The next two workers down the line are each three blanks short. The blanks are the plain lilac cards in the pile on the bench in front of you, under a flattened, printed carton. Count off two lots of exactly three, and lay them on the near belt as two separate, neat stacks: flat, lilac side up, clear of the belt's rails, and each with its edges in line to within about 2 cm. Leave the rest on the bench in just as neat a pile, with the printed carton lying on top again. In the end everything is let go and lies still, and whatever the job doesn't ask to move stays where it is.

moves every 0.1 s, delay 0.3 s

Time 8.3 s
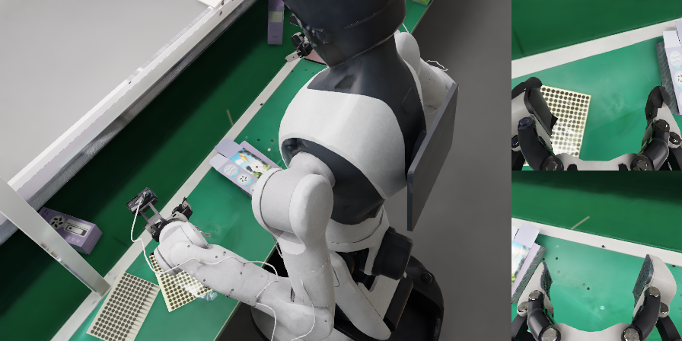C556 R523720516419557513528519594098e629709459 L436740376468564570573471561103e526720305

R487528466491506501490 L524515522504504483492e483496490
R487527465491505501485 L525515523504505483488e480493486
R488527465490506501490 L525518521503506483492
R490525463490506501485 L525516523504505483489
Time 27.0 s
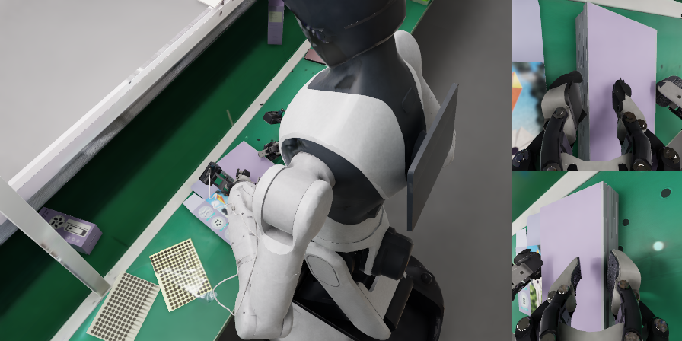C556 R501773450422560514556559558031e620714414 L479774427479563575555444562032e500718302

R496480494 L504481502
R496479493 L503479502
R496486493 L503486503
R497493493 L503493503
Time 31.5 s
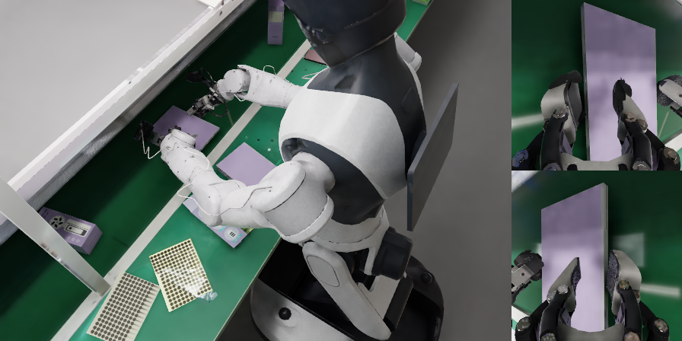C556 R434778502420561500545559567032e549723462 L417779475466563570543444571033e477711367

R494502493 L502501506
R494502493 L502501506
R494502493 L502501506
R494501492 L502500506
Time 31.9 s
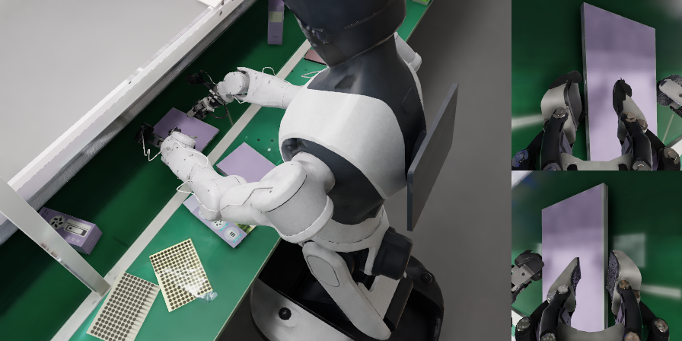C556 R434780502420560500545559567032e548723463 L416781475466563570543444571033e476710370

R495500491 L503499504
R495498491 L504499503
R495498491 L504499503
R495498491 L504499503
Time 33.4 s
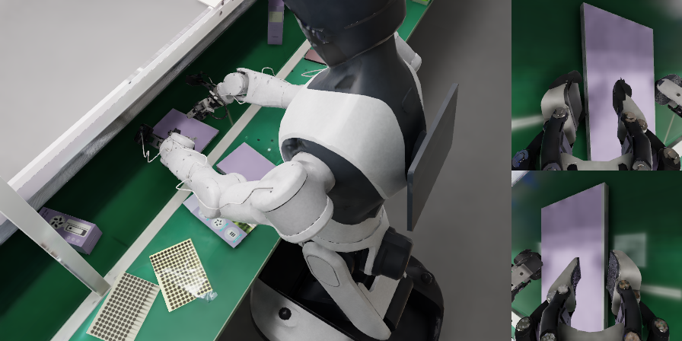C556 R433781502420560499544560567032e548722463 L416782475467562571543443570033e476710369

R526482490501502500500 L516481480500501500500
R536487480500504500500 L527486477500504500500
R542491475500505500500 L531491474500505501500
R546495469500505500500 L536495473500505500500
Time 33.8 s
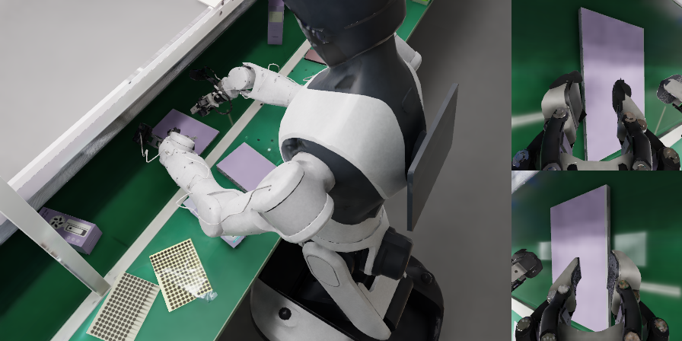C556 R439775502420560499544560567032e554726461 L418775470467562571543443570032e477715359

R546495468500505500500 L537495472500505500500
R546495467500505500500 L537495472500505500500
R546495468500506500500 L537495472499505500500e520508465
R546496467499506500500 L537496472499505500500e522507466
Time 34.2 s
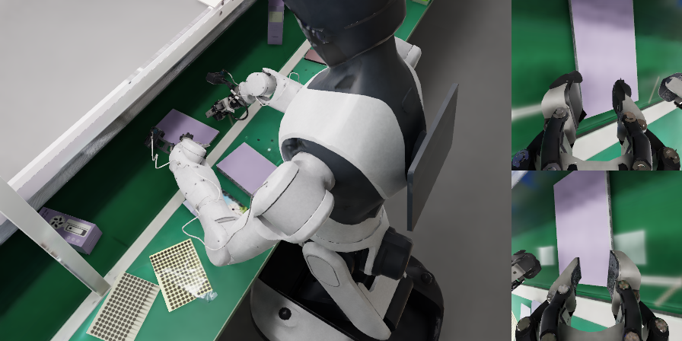C556 R455770492420560505549560564032e572732449 L432771461473562574548443566032e482721343

R546496466499505500500 L537495472500504500500
R544499464500503500500 L536499468
R542502462 L538502466500501500500
R539505461 L538505465
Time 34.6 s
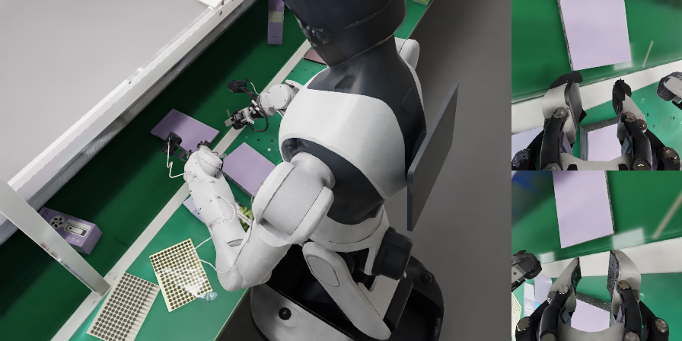C556 R474768479421560512554560560032e590732434 L449768451479562576554443562032e490724329

R537505462 L536506464
R533505466 L532506468
R529505470 L528506471
R523504477 L521504477e520493479
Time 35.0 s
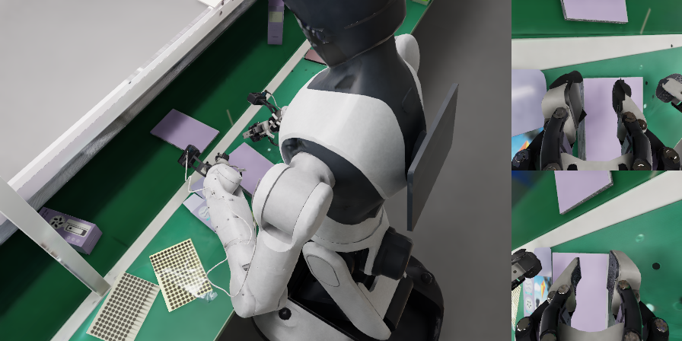C556 R489768465420559514554559559032e607725422 L464768438481562576555442560032e498724315

R518503481 L517504481e518494484
R512502488 L509503488
R508501492 L504502491
R503500497 L499501495
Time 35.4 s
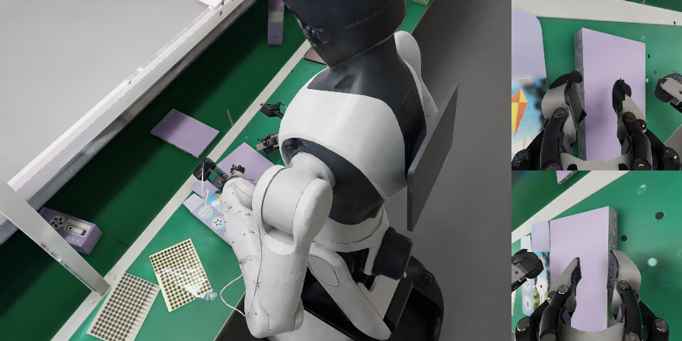C556 R500770454421559513554560559032e618716414 L476770428481562576555442560032e506721304

L497501497
L496500498
L496501498
L496501498
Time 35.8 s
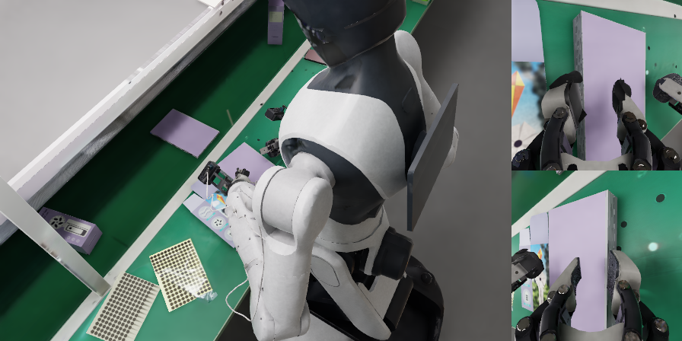C556 R503770452421560513555560559032e621713413 L479771426481562576555442561032e509720302

L497501498
L498501498
hold
hold
hold
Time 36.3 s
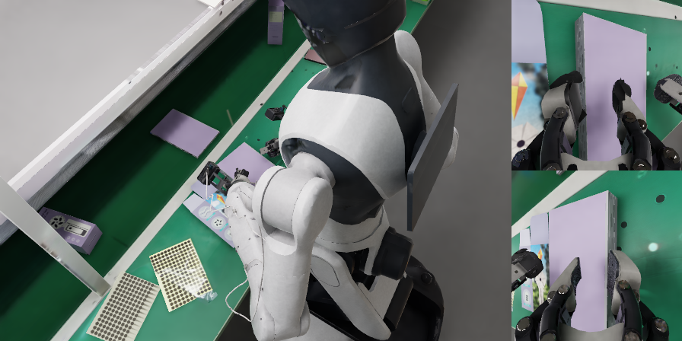C556 R502770452421560513555560559032e621713412 L478771426481562576555443561032e508719302

hold
R500502500 L500502500
R500504499 L500505500
R500508499 L501507501
R499509499 L501507501
R499507500 L502506502
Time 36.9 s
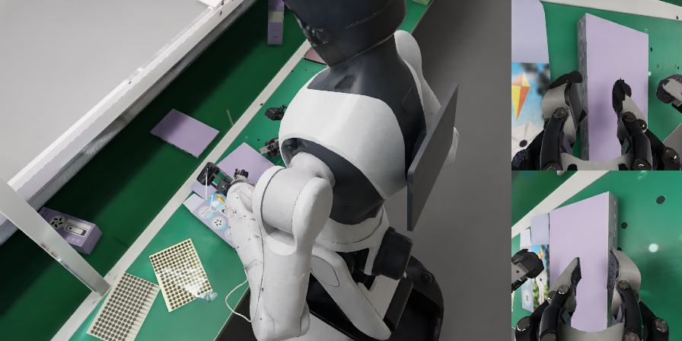C556 R502770452421559513554560559032e621713412 L478771425480562576555443561032e509719301

R499505500 L501503502
R499505499 L502503502
R498505499 L502504502
R498505499 L503504503
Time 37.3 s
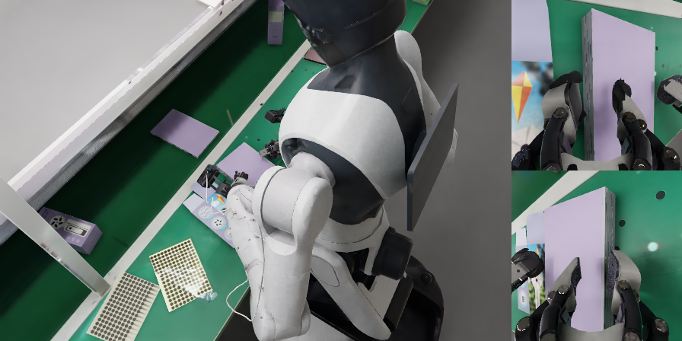C556 R502773451421560513555559559032e620714412 L477774425480562576555443561032e509720302

R498505499 L503503503
R499504499 L502501502
hold
hold
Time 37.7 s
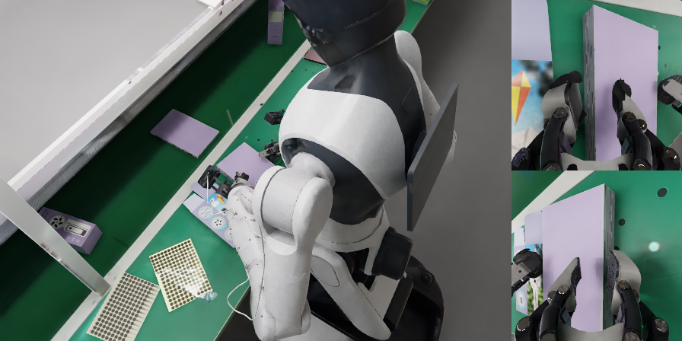C556 R502775451421560513555560559032e620714412 L478776426480562576555443561032e509720303

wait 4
R499500500 L501500501
R499500499 L501500502
R499500498 L502500502
R498500498 L502500502
R498500498 L502500502
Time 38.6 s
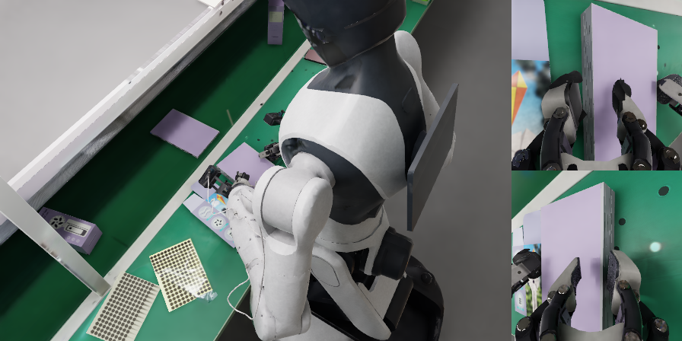C556 R501775451421560513555560559032e619715413 L478776426480562576555443561032e509720303

R498500497 L502500502
R498500497 L502500502
R498500497 L502500501
R499500497 L502500501
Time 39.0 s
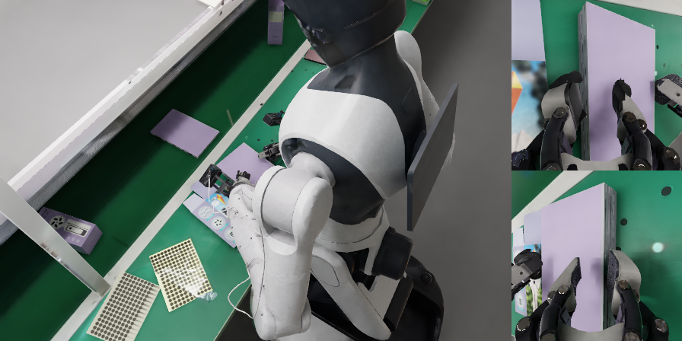C556 R501775450421560514555559559032e619715412 L479776427480562576555443561032e509721303

R499500497 L502500501
R499500497 L502500501
R499500497 L502499501
R499500497 L502499501
R499500497 L502500501
R499500497 L502500501
R498499497 L503499501
R498498496 L503498502
R497496495 L504496503
R496495495 L505494503
R497489495 L505489503
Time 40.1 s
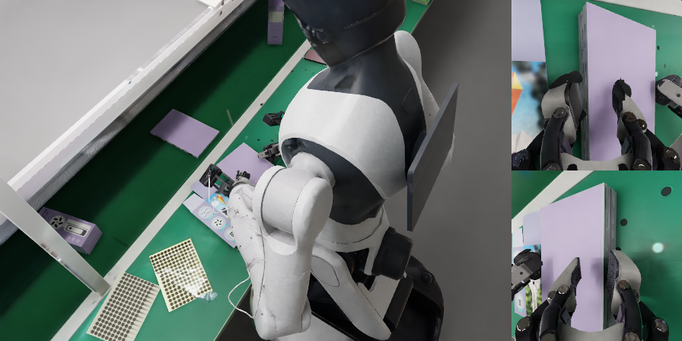C556 R501775450421560514555559559032e619715412 L479776427480562576555443562032e510721304

R497483495 L505484503
R497480495 L505481503
R497479494 L504479502
R497486494 L504486502
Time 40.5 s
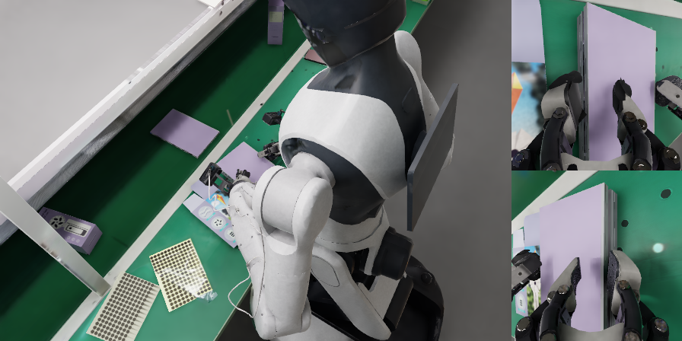C556 R501773451422560515556558559032e619715412 L479774427479563575554444562032e509721304

R497493494 L504493503
R498497493 L505497502
R498497493 L505497502
R498498493 L505498502
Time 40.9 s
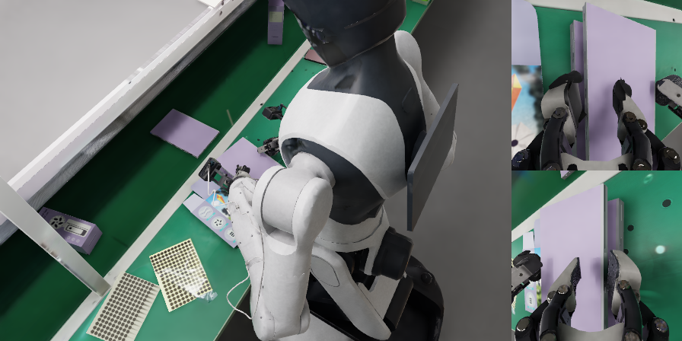C556 R500768451421560515556558559032e619714411 L479768427479562575555444562033e509720303

R498498494 L505498502
R498498494 L505498502
R498498494 L505498502
R491498494 L498497503
R484497495 L492497503
R472496497498498501500 L480496504501499500500
R463496498498497501500 L472496505
R468495499499497502500 L477496506
R468494499499497502500 L477496506501499499500
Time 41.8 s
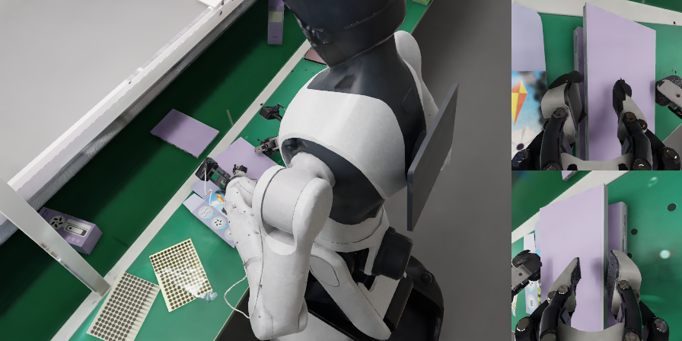C556 R497768451422561515556558559032e616716412 L475768428478563575554444562033e507721304

R464496499499497501500 L473497505
R464494499499497502500 L473495506501499499500
R464495499499497502500 L473496506501499500500e493504512
R462497499499497501500 L471498506501499499500
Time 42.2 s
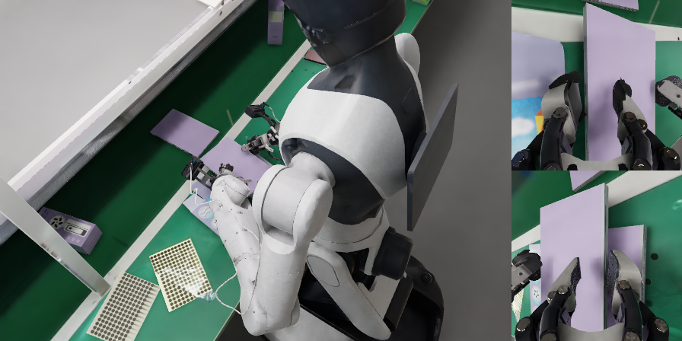C556 R485768452422561512555558560032e606724416 L464768429477563574553444564033e503721307

R463497498499497501500 L472498506501498499500
R463497498499496501500 L472498506
R461499498499496501500 L471499506501499500500
R461498498499497501500 L470499507
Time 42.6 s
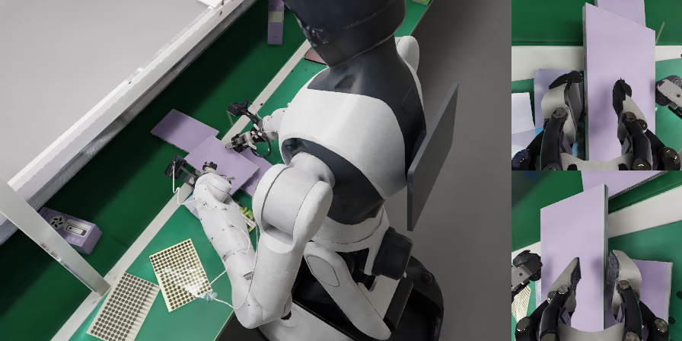C556 R471767454421560511553559561032e593729420 L451768430475563574551444565033e498723311

R462499498499497501500 L470500507501499499500
R461499498499496501500 L470500507
R461498498499496501500 L470499507501499499500
R461498498499497501500 L470499508501498499500
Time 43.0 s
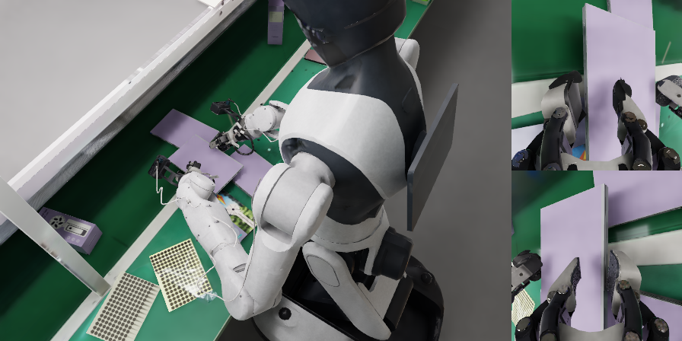C556 R457768456421560508551559563032e580732425 L438768431472563573549444567033e493723316

R460498499499497501500e467497520 L470499508
R461498498499497501500e468496521 L471499508502499499500
R461498498499496501500 L471499508e489499520
R461499498499496501500 L470499509501499499500e488498522
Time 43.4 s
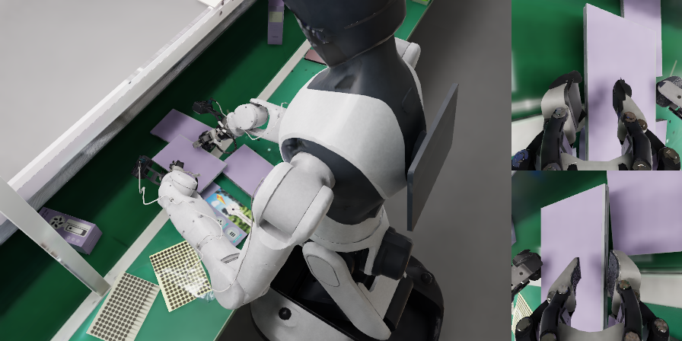C556 R443769458421561506550559564032e566732430 L424770432470563572547445569033e486722322

R461498498499497501500 L470498509501498500500
R462500497499497501500 L471500509
R461502497498497501500e465483518 L470503509502499500500
R466501496498497501500e469482518 L474502508
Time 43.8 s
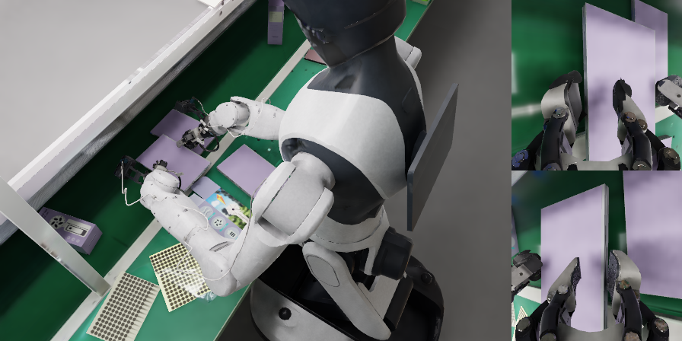C556 R428770460420560504547558566032e553729437 L410771433469563571545444570033e481721330

R472504497500496501500 L480505509502499499500
R476507496499497501500 L484507509
R480507495 L487507508
R484503494 L491504507
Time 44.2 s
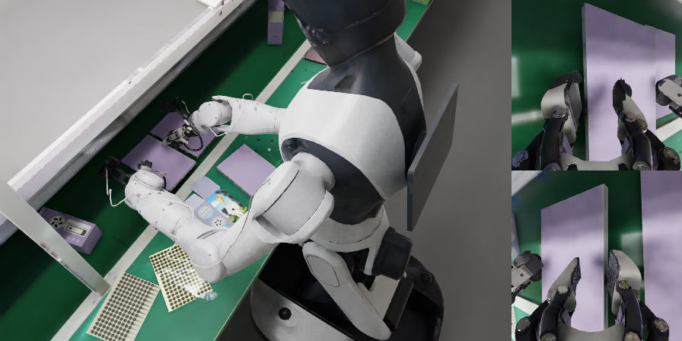C556 R415773461420560502545559567032e540722443 L398773434466563570544444571033e474718337

R489504493 L496505507
R493506493 L500507507
R495506493 L502507506501500499500
R495504493 L502504506
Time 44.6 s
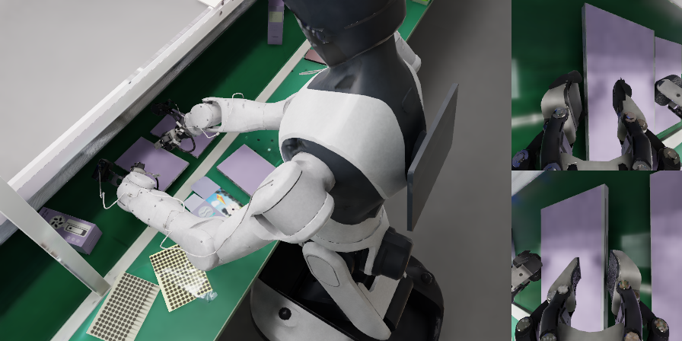C556 R409776462420560501545559567032e532716446 L392777435466562570543444571033e470715342

R495502493499498501500e494494506 L502502507
R495501493e495494506 L502502507
R496501494 L504502508
R496501494 L504502507
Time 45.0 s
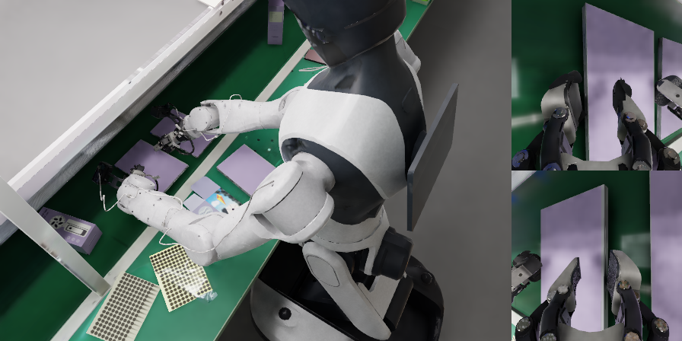C556 R408780462420560500545559567032e529714447 L390780434466563570542444571033e470714344

R496501493 L503502507
R496498492 L503500506
R496496492 L503498506
R497497492 L504497506
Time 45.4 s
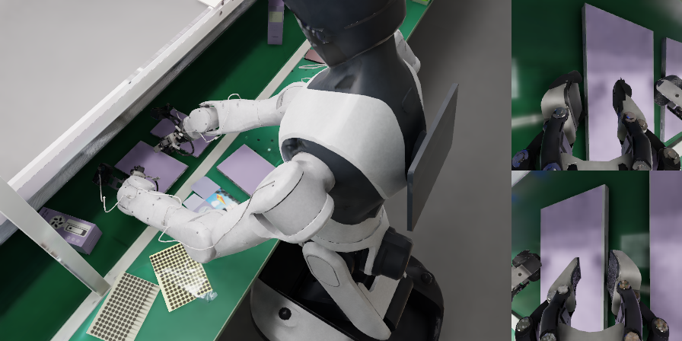C556 R407782462420560500544559568032e528712449 L390782435466563570542443571033e469713346

R497496492 L504497506
R497496492 L504497506
R497496492 L504497506
R497497492 L503497506
R497497492 L503497506
R498496494 L503498505
R499496495 L502498503
R502495499 L500496499
R505495503 L498495495
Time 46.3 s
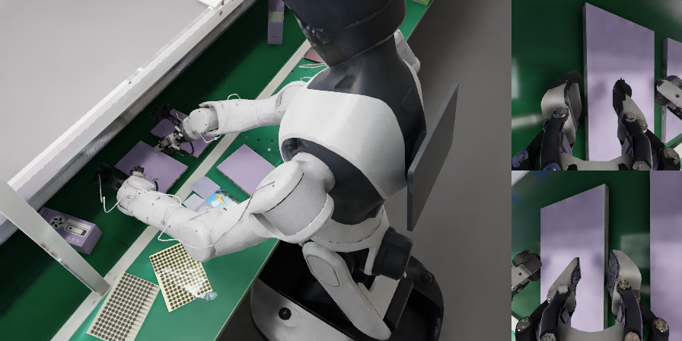C556 R407782462420560500544559568032e527711449 L390782435466563570542444571033e469713346

R509489505 L499488490
R513484506 L500483485
R523479504 L510481479501502498500
R532478502500502500500 L520482475502505495500
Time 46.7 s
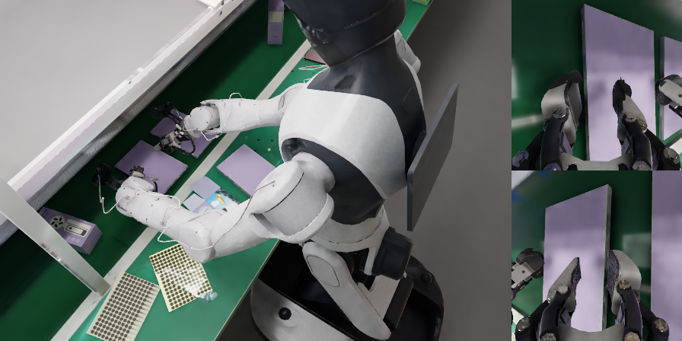C556 R408780462420560498543560568032e531714449 L390781434467562571543443570032e469713344

R543480501 L531489468503508492500
R550482500500503501500e554526499 L537493465504509490500
R555484501501503500500 L541497462503510489506
R555484498501502500500 L541496462504511489506
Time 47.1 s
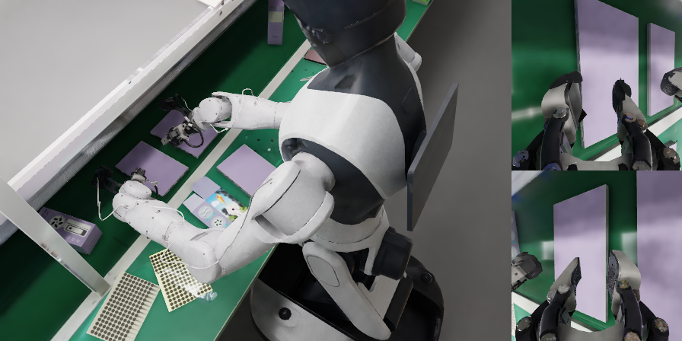C556 R418771463420560499544560567032e544724449 L397774427475562575543438566032e472716333

R555485499500503500500 L541497461504511489507
R556489500500503500500 L540497461503510489500e518502475
R557493502500503500500 L538499464503509490505e516501479
R559496501500503500500 L535498468504508490500
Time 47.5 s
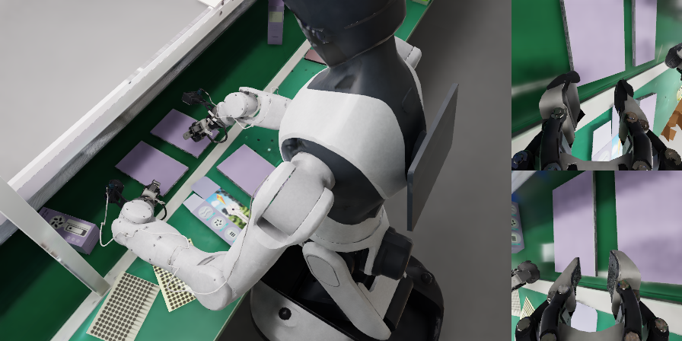C556 R439764463420560503547560565032e565732448 L415771413498559581542427554037e478717319

R559498501500503499500 L532502469503508491500
R559499501500504499500 L528504472502507492500
R558498501500504500500 L526505474502507493505
R559498500500503499500 L525505475502507493505e499490482
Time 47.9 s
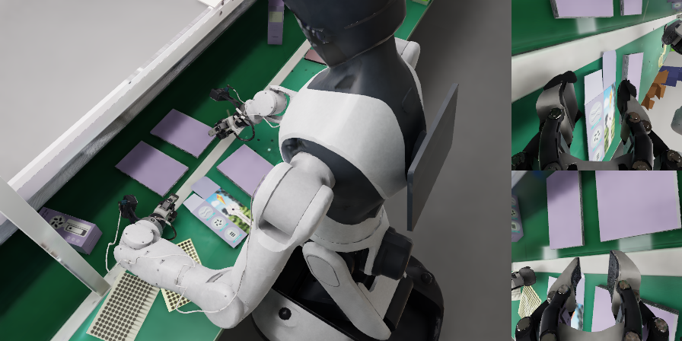C556 R461760463420559506549560563032e587733445 L432770400519552583537418543043e483717310

R558499500500503499500 L524506476501506493505e496488481
R557498500500503499500e552471478 L526508474500507493500
R551500500500503499500 L524506478501506493500
R544499501500503499500 L519505482501504494500
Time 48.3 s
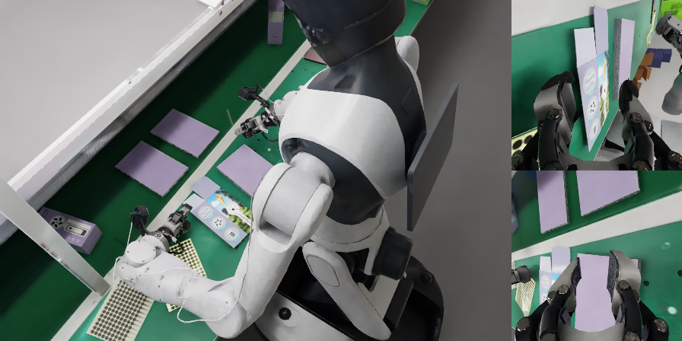C556 R484759463420559509551560561032e609727440 L443771391533545583532412535047e485715305

R535500500 L514503485501503496500e493489489
R528500501500502499500 L511503487501503497500e489486488
R519500501 L507504489499503498500
R513500501 L505502494
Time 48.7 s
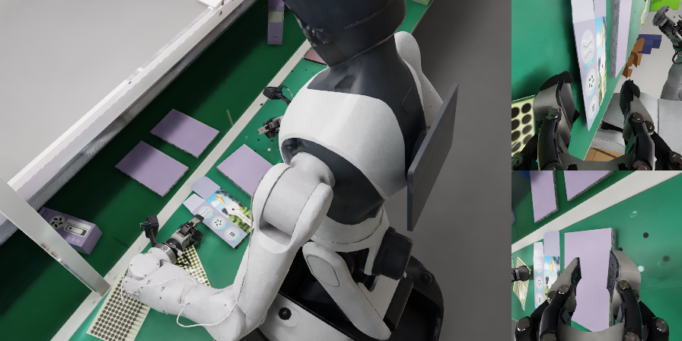C556 R502758463420559512554561559032e625716432 L453773384544539581527409530049e485713301

R506499501 L501500497
R503499501 L499500498e494494497
R501498501 L498499499e494494497
R501498501 L498500498
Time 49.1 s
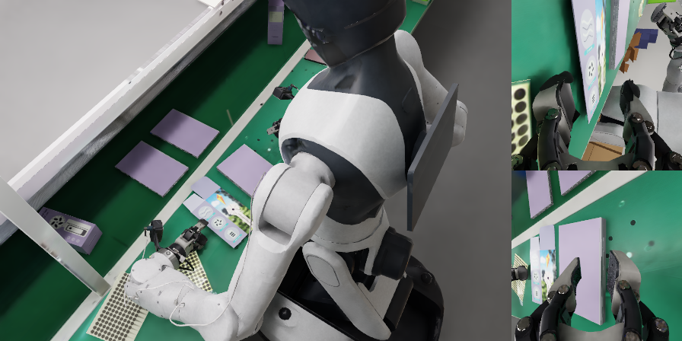C556 R509758463421560513555560558032e631710430 L456774381547538579525408529049e483710299

hold
L498500499
hold
hold
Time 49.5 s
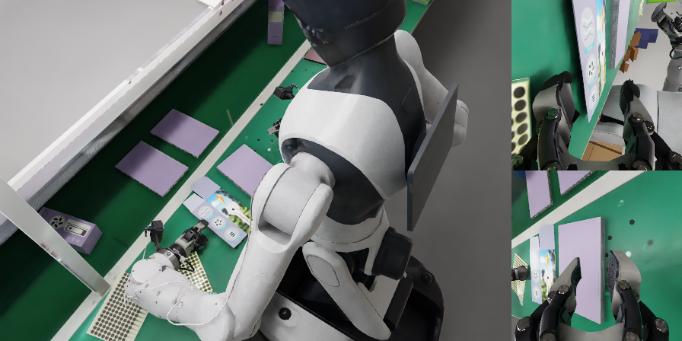C556 R509758463421560513555560558032e631710429 L456774380547538580525408529049e482708298

hold
L502503502
L506506504500498500500
L511508509500497500500
L515508511500497499500e502498495
L514504513e499496496
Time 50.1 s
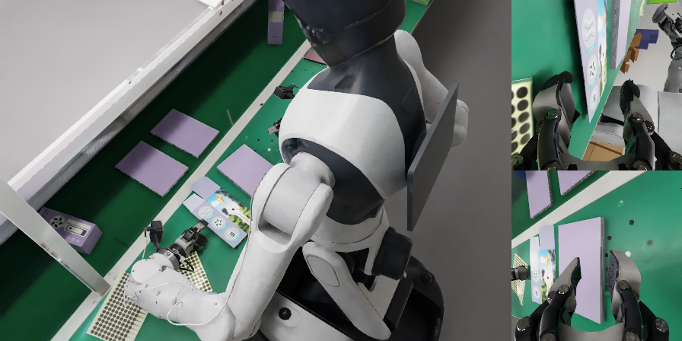C556 R509758463421560513555560558032e631709429 L456774381546539580526408530049e482708298

L514502510
L511499511
L510499510
L507499506500501500478
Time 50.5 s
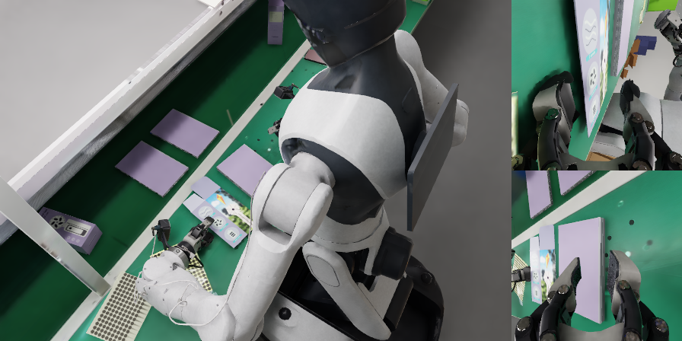C556 R509758463421560513555560558032e631709429 L460777385543538582524408531049e483708296

L503498502500501500478
L500497499500500500467
L500497498500500500478
L500494499501500500480
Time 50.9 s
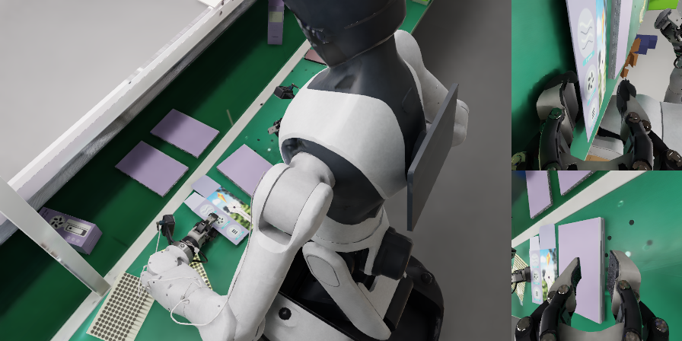C556 R509758463421560513555560558032e631709429 L463776388544538581524408531036e483708296

L499491500501500500490
L499478499
L500467499
L500469499
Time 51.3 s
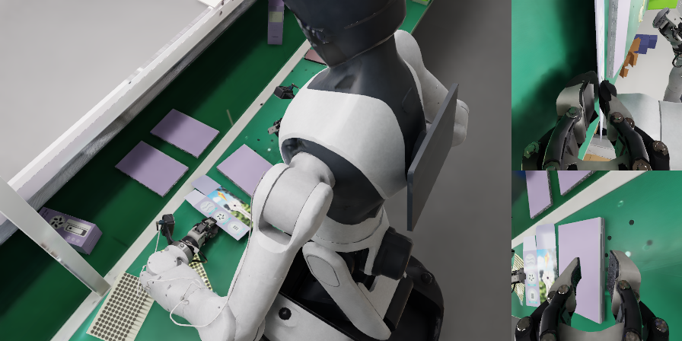C556 R509758463421560513555560558032e631709429 L463775388544538581524408530001e483707295

L501477500
L501488500
L500496500
hold
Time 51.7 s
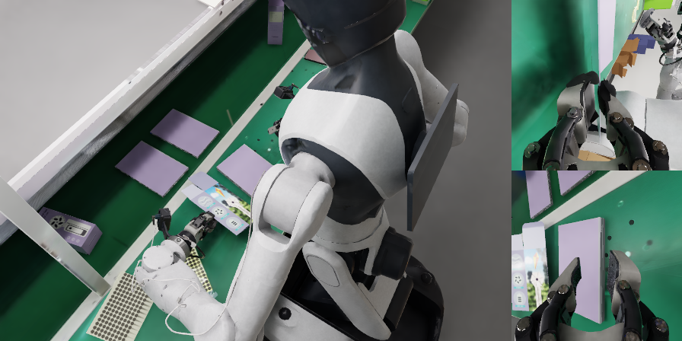C556 R509758463421560513555560558032e631709429 L462764387544538581524408530000e483702290

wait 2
L502495504
L504491508
L510489519
L515491528
